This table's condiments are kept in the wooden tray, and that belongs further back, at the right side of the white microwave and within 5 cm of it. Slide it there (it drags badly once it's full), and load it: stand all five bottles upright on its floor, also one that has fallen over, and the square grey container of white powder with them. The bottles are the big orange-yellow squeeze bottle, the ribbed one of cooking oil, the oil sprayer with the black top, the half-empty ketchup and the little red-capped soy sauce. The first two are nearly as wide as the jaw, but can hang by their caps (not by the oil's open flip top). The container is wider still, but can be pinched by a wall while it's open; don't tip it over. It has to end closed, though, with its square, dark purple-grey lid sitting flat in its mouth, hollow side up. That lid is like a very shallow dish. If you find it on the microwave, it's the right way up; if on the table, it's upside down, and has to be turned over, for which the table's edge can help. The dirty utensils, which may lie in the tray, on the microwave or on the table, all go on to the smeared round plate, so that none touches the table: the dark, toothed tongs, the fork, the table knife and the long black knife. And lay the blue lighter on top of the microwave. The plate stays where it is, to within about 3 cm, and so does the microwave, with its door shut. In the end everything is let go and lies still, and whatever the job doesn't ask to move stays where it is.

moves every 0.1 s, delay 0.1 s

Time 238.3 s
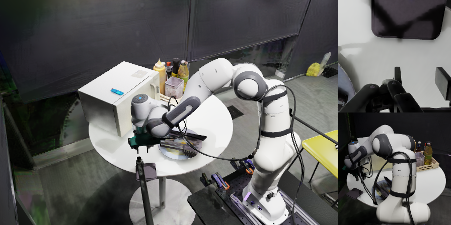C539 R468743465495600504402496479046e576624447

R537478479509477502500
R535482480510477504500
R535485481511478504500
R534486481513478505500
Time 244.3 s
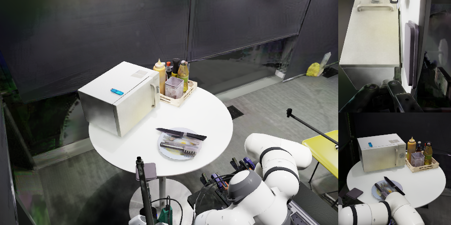C539 R475759424488500599500600500046e571676353

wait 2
R497499509
R496499518
R495499525
R492499528
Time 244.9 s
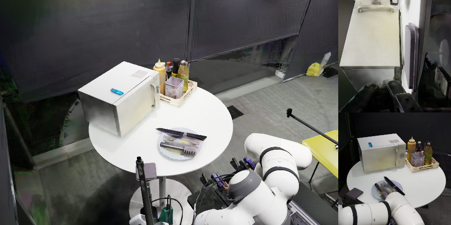C539 R476759426489500599500600500046e570676353

R492499522
R491499519
R492499515
R492499514
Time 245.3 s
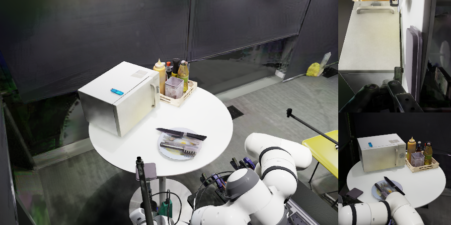C539 R476759432489499599500600501046e569676354

R492499511
R492499511
R492499511
R491499512
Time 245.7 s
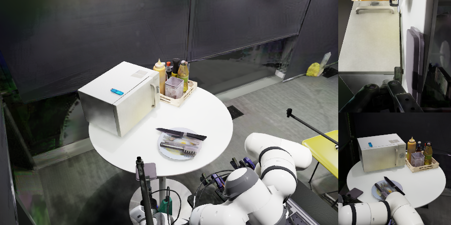C539 R475759435489499599500600501046e568676354

R491499513
R491499511
R492499508
R492499506
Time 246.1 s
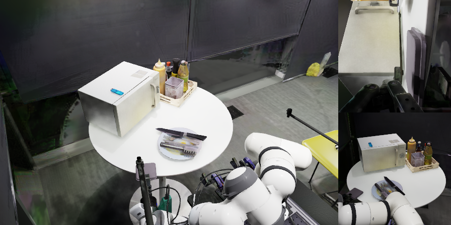C539 R475759438489500599500600500046e567676355

R492499504
R492499503
R492499503500498500460
R494499503500499500460
